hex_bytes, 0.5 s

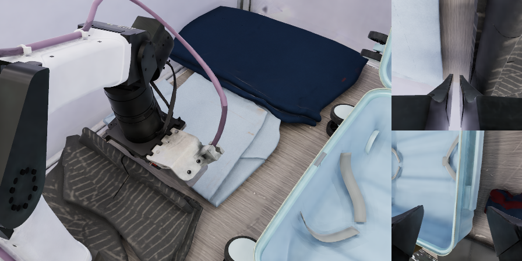R 474 528 150, 6 60 80, 73 52 -44, 88. L -99 618 551, 13 98 13, -62 18 -76, 7. Camera 698, -1 72 69, 100 1 0

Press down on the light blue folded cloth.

80080080080080080000080C8D18318DA7F97F4FFF
